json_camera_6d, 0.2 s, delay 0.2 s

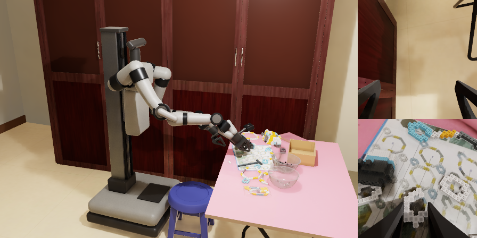R 366 161 1863, 65 60 47, 34 33 -88, 28. L 304 144 2256, 74 67 12, -33 50 -80, 89. Base. Camera 820, 0 -94 -34
{"right": {"position": [0.366, 0.161, 1.863], "rotation": [0.681, -0.732, -0.008, 0.342, 0.327, -0.881], "gripper": 0.028}, "left": {"position": [0.304, 0.144, 2.256], "rotation": [0.592, -0.550, -0.589, -0.330, 0.502, -0.800], "gripper": 0.089}, "base": [0.000, 0.000, 0.000]}

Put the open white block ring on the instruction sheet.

{"right": {"position": [0.372, 0.167, 1.867], "rotation": [0.676, -0.737, -0.008, 0.343, 0.325, -0.881], "gripper": 0.021}, "left": {"position": [0.304, 0.144, 2.256], "rotation": [0.591, -0.552, -0.589, -0.329, 0.501, -0.800], "gripper": 0.089}, "base": [0.000, 0.000, 0.000]}
